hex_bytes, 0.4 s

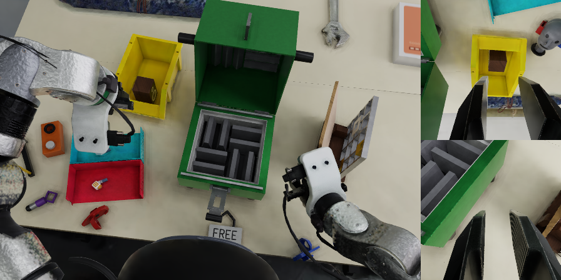R 157 578 191, -25 61 75, 94 -4 34, 18. L -164 492 285, 3 94 33, -99 -1 12, 24. Camera 683, 0 92 40, 100 0 0

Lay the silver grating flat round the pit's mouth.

66BAC6728389880B39CCF800800800800800800B2F
